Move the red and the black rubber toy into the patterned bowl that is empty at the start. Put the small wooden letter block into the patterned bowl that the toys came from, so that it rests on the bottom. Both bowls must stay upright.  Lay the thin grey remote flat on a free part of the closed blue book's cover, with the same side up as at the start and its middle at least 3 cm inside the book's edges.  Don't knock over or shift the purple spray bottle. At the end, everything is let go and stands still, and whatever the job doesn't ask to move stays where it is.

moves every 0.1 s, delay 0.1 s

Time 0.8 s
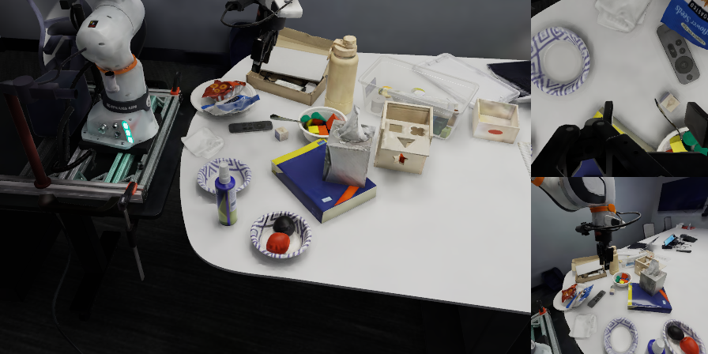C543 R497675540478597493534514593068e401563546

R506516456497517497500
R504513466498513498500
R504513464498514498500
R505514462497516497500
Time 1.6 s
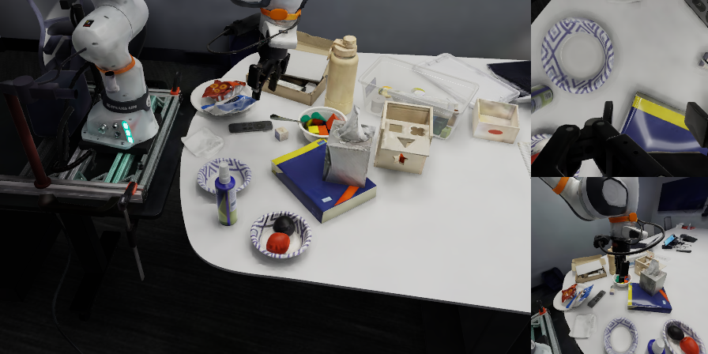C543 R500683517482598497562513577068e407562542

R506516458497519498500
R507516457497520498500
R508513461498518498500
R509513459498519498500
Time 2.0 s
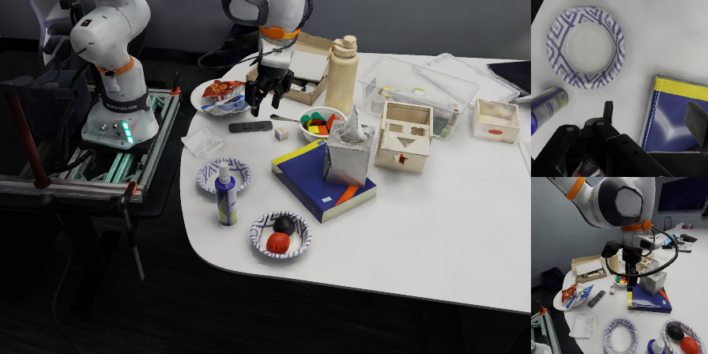C543 R500688507484599499574513566068e411563540

R510514456498521497500
R509512461498519498500
R509514459498519498500
R510515458498521498500
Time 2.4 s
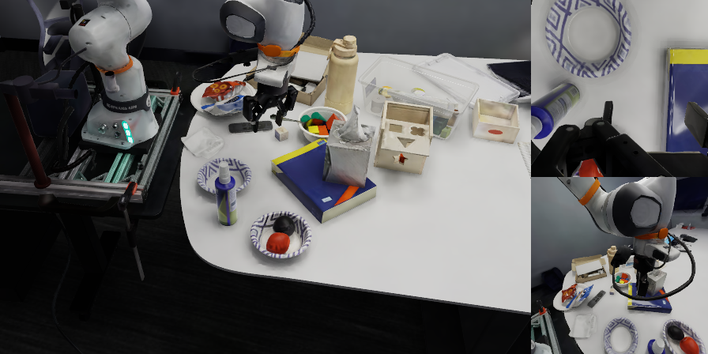C543 R501692495487599500586511550068e416563536

R510513462498519498500
R510514460498519498500
R510515457498520497500
R510514461499519497500
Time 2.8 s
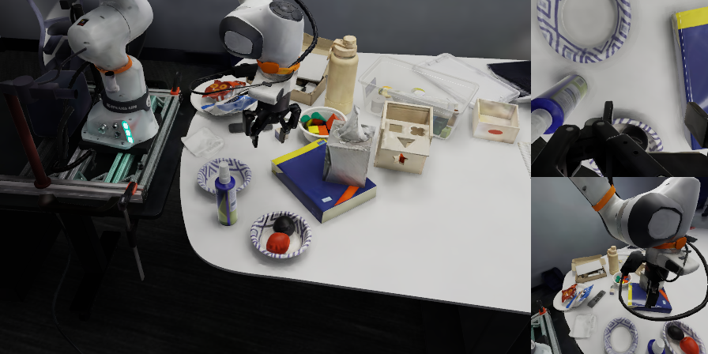C543 R502696484490599501594509534068e421565532

R510515458499520497500
R511516457500520497500
R511515458500519498500
R511517456500519498500
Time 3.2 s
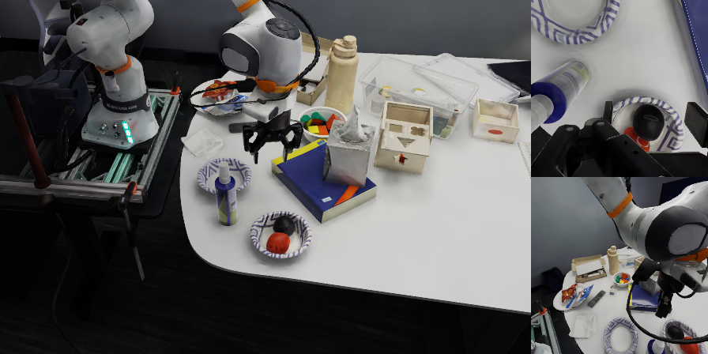C543 R504700473493600500598507516068e427567527

R512518454499519498500
R512519453499520497500
R510515465500515498500
R510516464500514498500
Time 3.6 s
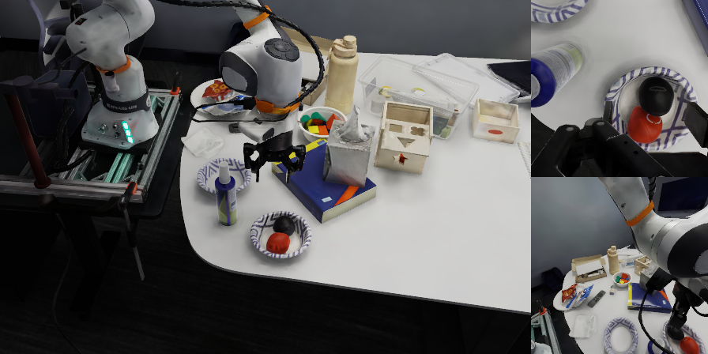C543 R505704460496600500600504498068e433570521

R511516464500514498500
R511516462499514498500
R510515464499512498500
R509515469500510499500
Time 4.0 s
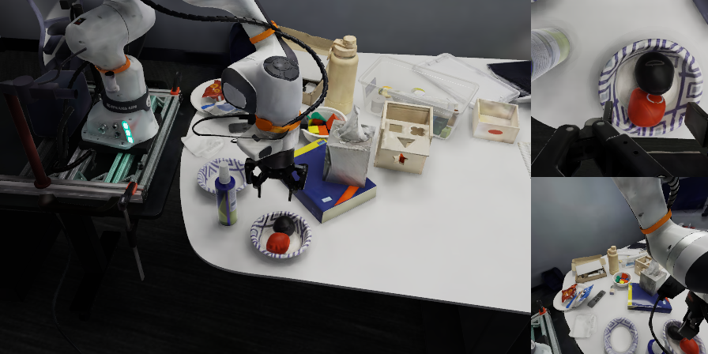C543 R507709450498600500599502486068e438574516

R508514475500508499500
R507512479500507499500
R507511483500506499500
R506509486500506499500
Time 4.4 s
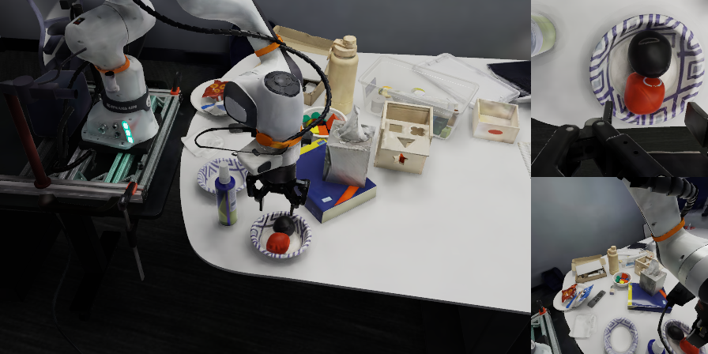C543 R508713443498600500598502478068e442578511

R505507487500505499500
R505507487500505499500
R504506487500505499500
R504506488500505499500
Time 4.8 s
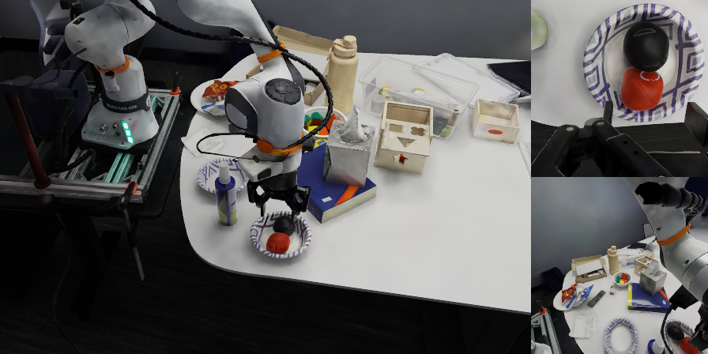C543 R508715440499600500597501476068e443580510

R504505490500504499500
R504503493500503499500
R503502494
R503501495
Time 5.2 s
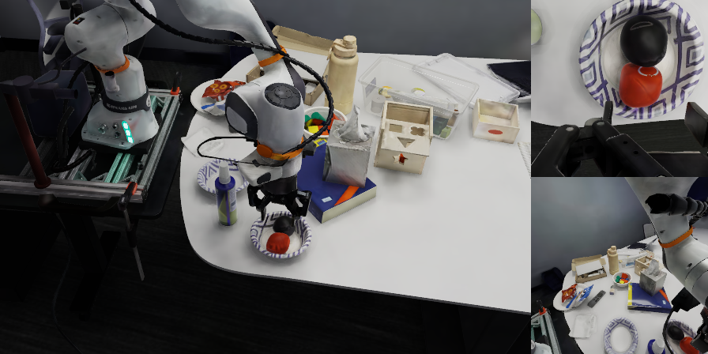C543 R508716438499600500597501474068e444581509

R503500496
R503500496
R502501496
R501501497
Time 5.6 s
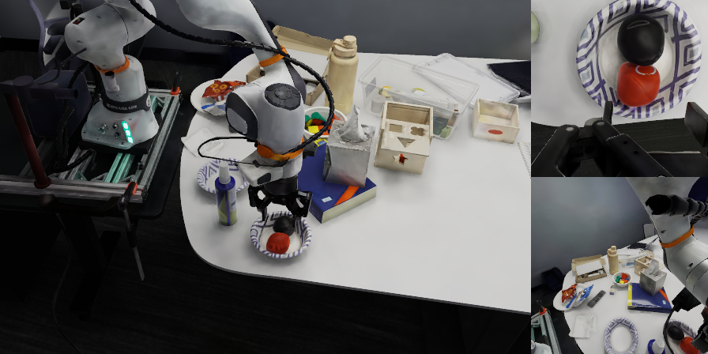C543 R509716438500600500596500473068e445581508

hold
hold
hold
hold
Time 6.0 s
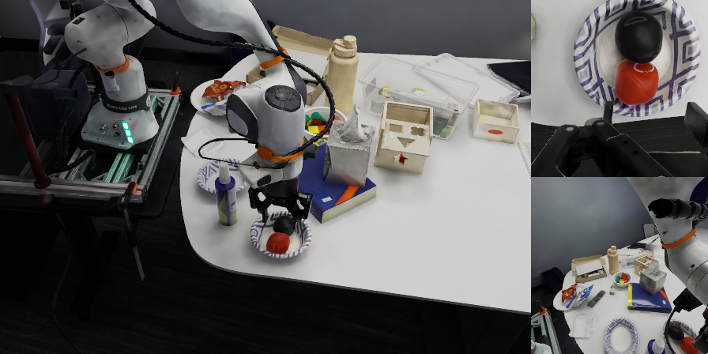C543 R509717437500600500596500472068e445582508

hold
R500506499505497501500
R500513497509495502500
R500523497513493503500
R501530497515491504500
R502535499512492503500
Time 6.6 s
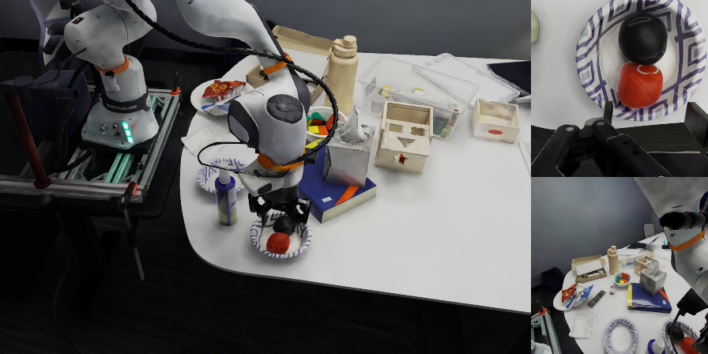C543 R509720436498600507596504474068e447585505

R503535502508493501500
R503531505505495500500
R503523507504496500500
R504517505502496499500
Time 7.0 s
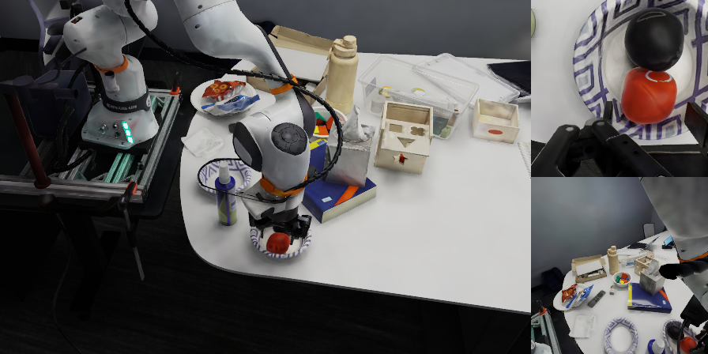C543 R508730436495599514597508477068e451592499

R504512503501496498500
R503510502501497498500
R503510502501497498500
R502510502501497498500
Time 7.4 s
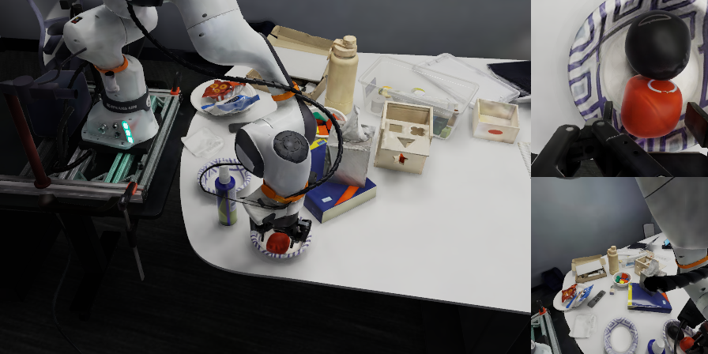C543 R508734437494599515597509477068e452594498

R503511502501497498500
R503511502500497498500
R503508501500497498500
R503504501501496498500
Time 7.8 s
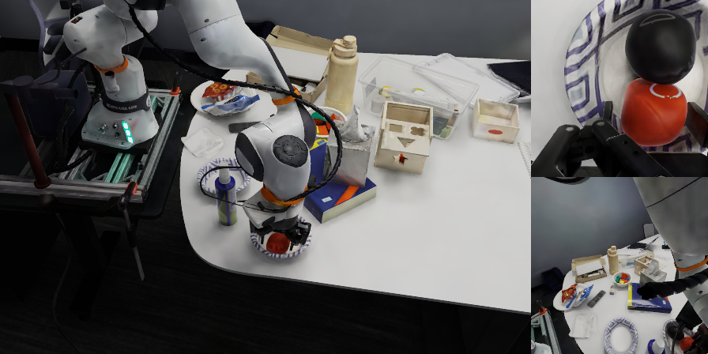C543 R508737438494599515597509477068e453595497

R502502501501497498500
R503500501501497498500
R502500501501497498500
R502500501501497498500
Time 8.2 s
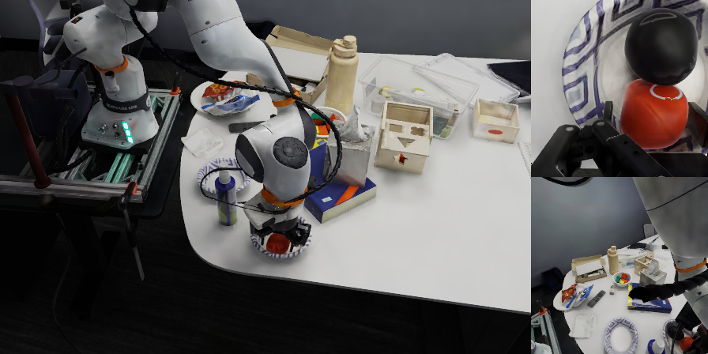C543 R508738438494599515597509478068e453596497

R502500501501497498500
hold
hold
hold
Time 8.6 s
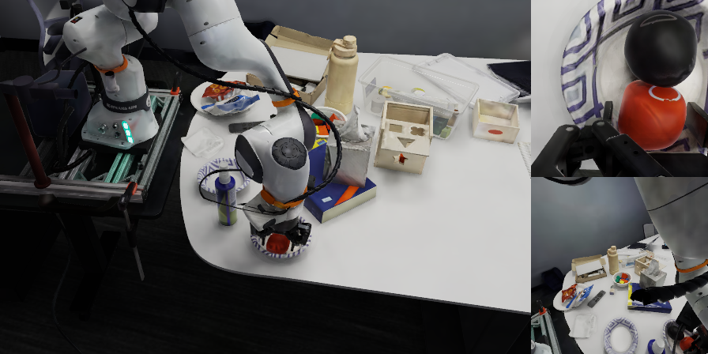C543 R509738438496599516598507480068e453596496

hold
hold
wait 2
R499500500499500500460
R499500500499500500460
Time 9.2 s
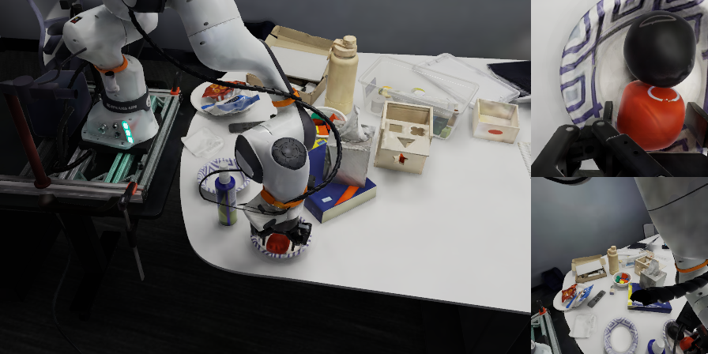C543 R509738438496599516598507481068e453596496

R499500500500500501460
R498500501500500501460
R498500501500500501460
R498500501500500501460
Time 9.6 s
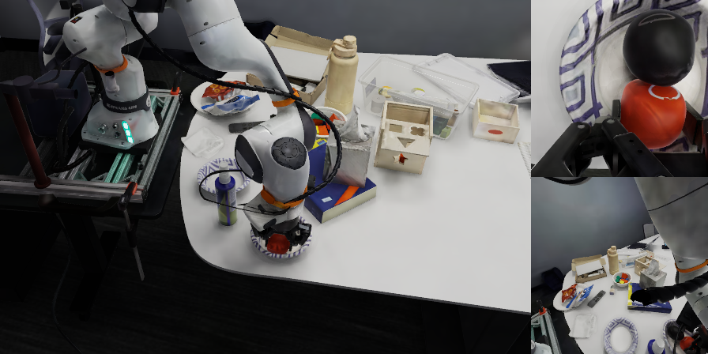C543 R509738438496599515598507481055e452596496

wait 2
R498500501
R498500501
R498485500
R497470498
R495448504
R493429509499501501490
R491425528498501501490
